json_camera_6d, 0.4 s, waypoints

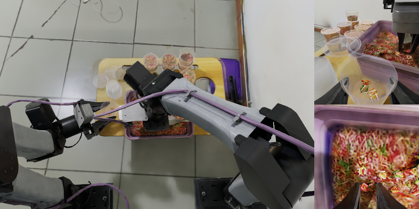R -18 50 678, -16 36 92, -13 -93 34, 17. L -148 21 674, 88 -36 29, 44 86 -27, 44. Camera 727, 2 -30 -95
{"right": {"position": [-0.018, 0.050, 0.678], "rotation": [-0.980, 0.063, -0.190, -0.126, -0.932, 0.340], "gripper": 0.017}, "left": {"position": [-0.148, 0.021, 0.674], "rotation": [0.151, -0.369, -0.917, 0.442, 0.855, -0.271], "gripper": 0.044}}

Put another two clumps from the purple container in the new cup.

{"right": {"position": [-0.087, 0.013, 0.626], "rotation": [-0.892, -0.078, -0.445, -0.052, -0.961, 0.273], "gripper": 0.013}, "left": {"position": [-0.148, 0.021, 0.675], "rotation": [0.152, -0.369, -0.917, 0.442, 0.855, -0.271], "gripper": 0.043}}
